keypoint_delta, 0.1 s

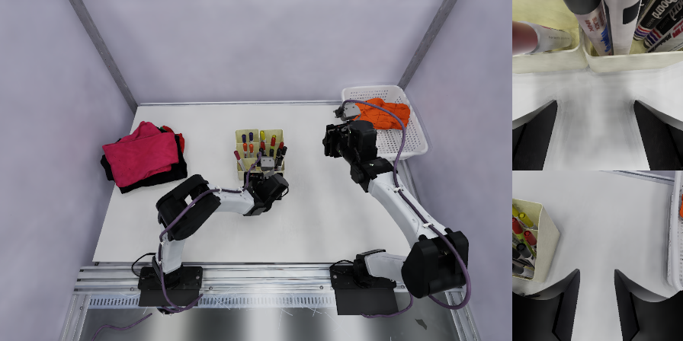R 227 739 545, -21 43 88, 97 0 23, 35. L 9 947 483, 2 60 80, 100 1 -3, 82. Camera 970, -1 86 51, 100 2 0

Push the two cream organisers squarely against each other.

R500500500496500499504500501 L498496504483499506492497495
